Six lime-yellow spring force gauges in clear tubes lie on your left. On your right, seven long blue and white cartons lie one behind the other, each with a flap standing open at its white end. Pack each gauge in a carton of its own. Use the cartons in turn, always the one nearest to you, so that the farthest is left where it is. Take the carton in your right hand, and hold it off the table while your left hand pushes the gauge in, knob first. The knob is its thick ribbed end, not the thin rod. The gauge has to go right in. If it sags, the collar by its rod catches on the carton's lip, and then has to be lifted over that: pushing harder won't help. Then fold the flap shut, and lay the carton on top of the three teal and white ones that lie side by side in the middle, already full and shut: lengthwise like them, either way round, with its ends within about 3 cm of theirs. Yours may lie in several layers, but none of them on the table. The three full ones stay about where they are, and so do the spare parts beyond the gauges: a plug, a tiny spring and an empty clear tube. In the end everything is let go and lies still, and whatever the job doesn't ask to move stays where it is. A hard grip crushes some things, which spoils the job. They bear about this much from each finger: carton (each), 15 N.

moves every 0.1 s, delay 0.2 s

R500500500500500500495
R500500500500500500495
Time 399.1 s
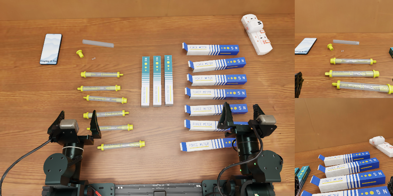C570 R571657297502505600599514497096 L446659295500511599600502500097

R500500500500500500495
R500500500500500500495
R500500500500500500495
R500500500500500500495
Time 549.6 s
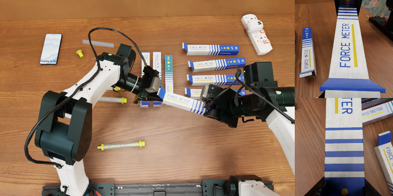C570 R549664295452586516532500595032 L516665304590530468466500406013

R502500501 L468508515517499501500
R503500501 L466511514516499504500
R503501501 L464494512515497513493
R503500501 L465476511514495520493
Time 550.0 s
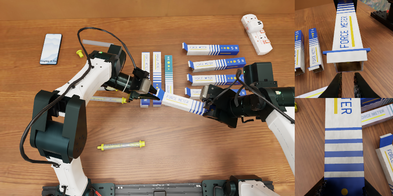C570 R549664295451586516532501595032 L506665307591532473468513406011

R503500501 L482454503509495523500
R503500501 L495441501505494523500
R502500501 L511452501502494521500
R502500501 L523468500500494520500
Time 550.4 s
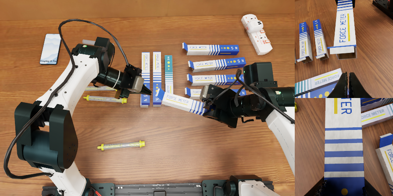C570 R549664295451586516532500595032 L502652307586546479469515406003

L523492500499494516500
L517505500499494513500
L511509502500494509500
L506509501500495508500
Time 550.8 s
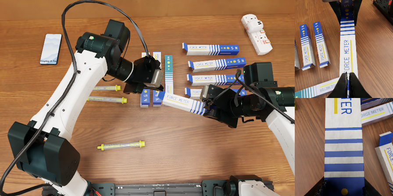C570 R549664295452586516532500595032 L513645305580557479468511406003

L503510500500497506500
L501509502501498505500
L500509503501499504500
L501509503501499504500
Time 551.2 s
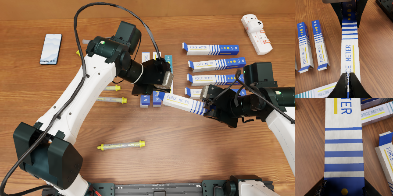C570 R549664295452587516532500595032 L517647304579558479469509406003

L502511503501500503500
L502513503501500503500
L500513504500499503500
L499512504500499504500
